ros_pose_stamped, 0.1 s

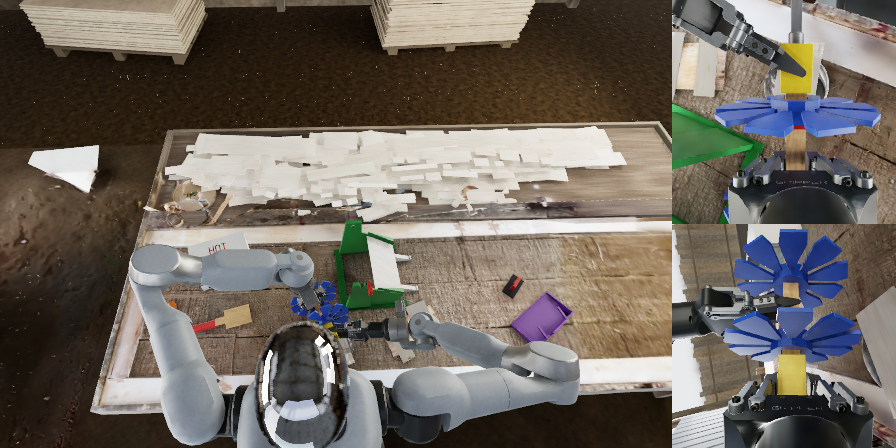R 268 -53 203, 9 95 -31, -16 -29 -94, 32. L 353 -16 175, -3 -22 -97, -42 89 -19, 22. Camera -109 -34 1412, 54 -3 -84, -4 -100 2
right_pose: {position: {x: 0.2677, y: -0.0532, z: 0.2033}, orientation: {x: -0.803, y: 0.092, z: 0.012, w: 0.589}}
right_gripper: {position: 0.0319}
left_pose: {position: {x: 0.3534, y: -0.0157, z: 0.1752}, orientation: {x: 0.212, y: -0.971, z: 0.105, w: 0.040}}
left_gripper: {position: 0.0220}

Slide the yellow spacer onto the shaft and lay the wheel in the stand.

right_pose: {position: {x: 0.2739, y: -0.0507, z: 0.2023}, orientation: {x: -0.803, y: 0.092, z: 0.011, w: 0.589}}
right_gripper: {position: 0.0000}
left_gripper: {position: 0.0000}
